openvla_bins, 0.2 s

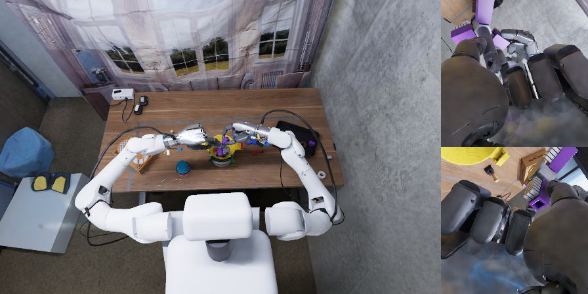R 21 -29 1142, -65 61 45, 40 78 -48, 18, tips -47 -153 229, -47 -180 231, -17 -148 130, 6 -146 128, 25 -145 122. L -33 -15 1121, 58 1 81, 65 -61 -45, 16, tips -75 153 217, -77 178 218, -37 148 124, -17 150 123, 3 155 118. Camera 1335, -1 -46 -89

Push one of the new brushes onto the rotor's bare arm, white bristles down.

127 130 129 128 128 128 0 128 128 128 128 128 128 128 128 128 128 128 128 128 128 128 128 128 128 128 128 128 0 128 128 128 128 128 128 128 128 128 128 128 128 128 128 128
